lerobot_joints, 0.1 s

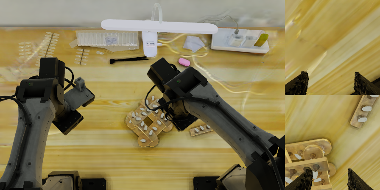R joints 37 89 66 -71 0 90, 196 -80 111, -5 -4 -100, -81 -59 6, 42. L joints 1 74 55 -72 0 46, 196 234 112, -1 0 -100, -71 -71 1, 54. Camera 1 22 967, 30 0 -96, -1 -100 0
{"right_j1.pos": 36.7, "right_j2.pos": 88.6, "right_j3.pos": 65.8, "right_j4.pos": -70.6, "right_j5.pos": -0.3, "right_j6.pos": 90.4, "right_grip.pos": 45, "left_j1.pos": 1.0, "left_j2.pos": 74.1, "left_j3.pos": 55.4, "left_j4.pos": -71.7, "left_j5.pos": 0.1, "left_j6.pos": 45.6, "left_grip.pos": 57}

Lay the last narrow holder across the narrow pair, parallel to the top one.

{"right_j1.pos": 29.3, "right_j2.pos": 80.6, "right_j3.pos": 57.5, "right_j4.pos": -67.2, "right_j5.pos": 0.1, "right_j6.pos": 88.8, "right_grip.pos": 46, "left_j1.pos": 1.0, "left_j2.pos": 74.1, "left_j3.pos": 55.4, "left_j4.pos": -71.7, "left_j5.pos": 0.1, "left_j6.pos": 45.6, "left_grip.pos": 58}
